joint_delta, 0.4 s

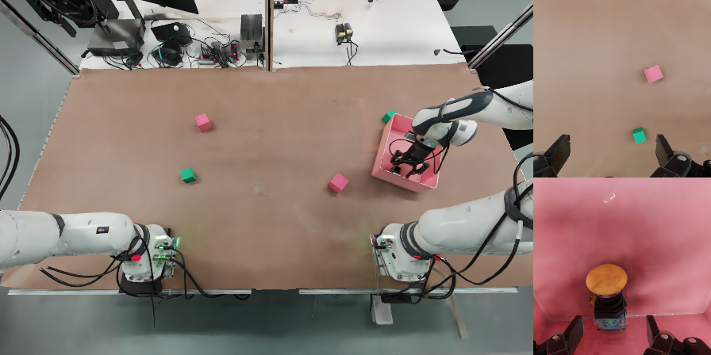R joints -7 10 -9 -149 9 131 4, 293 -591 44, -42 21 -88, -44 -90 0, 66. L joints 2 -9 -7 -90 0 85 -8, 503 491 555, 6 2 -100, 7 -100 -1, 85. Camera -52 20 935, 35 1 -94, 0 -100 -1

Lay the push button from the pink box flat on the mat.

R505521508494509524498501
